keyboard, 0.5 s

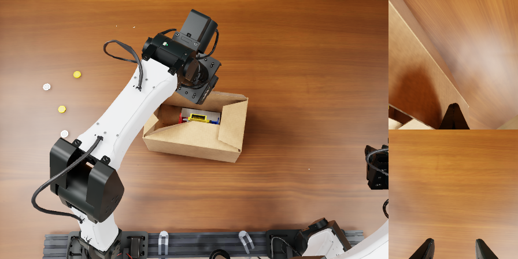R 409 705 174, -3 64 77, 100 1 3, 35. L 40 712 334, 38 91 18, 51 -37 78, 0. Camera 896, 0 95 30, 100 0 0

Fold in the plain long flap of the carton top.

L> a2 f19 s21 k1
